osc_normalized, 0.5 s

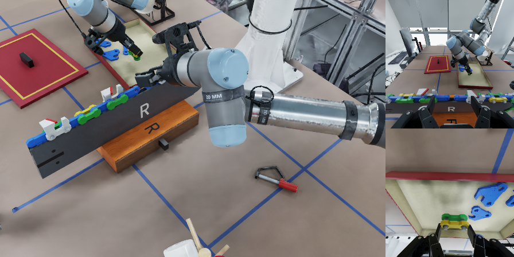R 320 -320 65, -57 4 -82, -7 -100 0, 64. L 498 24 284, 0 -82 -57, -100 0 0, 83. Camera 936 621 904, -47 -46 -75, -75 66 7

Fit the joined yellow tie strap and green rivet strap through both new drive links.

[-0.002, -0.226, 0.196, 0.000, 0.000, 0.000, 0.47, 0.000, 0.000, 0.000, 0.000, 0.000, 0.000, -0.91]
